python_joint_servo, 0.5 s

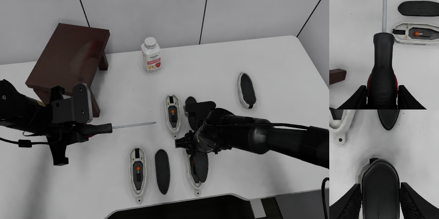R joints 43 104 -57 -15 40 55, 279 -95 70, 25 0 -97, -1 -100 -1, 40. L joints -12 81 -62 -18 60 84, 291 189 199, 21 -33 -92, -98 -7 -19, 32. Camera 29 29 693, 52 -6 -86, -11 -99 0
right.servo_j([0.744, 1.810, -1.003, -0.262, 0.694, 0.953])
right.gripper.move(0.040)
left.servo_j([-0.209, 1.406, -1.088, -0.316, 1.046, 1.465])
left.gripper.move(0.032)

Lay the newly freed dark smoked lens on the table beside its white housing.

right.servo_j([0.556, 1.787, -0.904, -0.126, 0.689, 0.682])
right.gripper.move(0.034)
left.gripper.move(0.018)
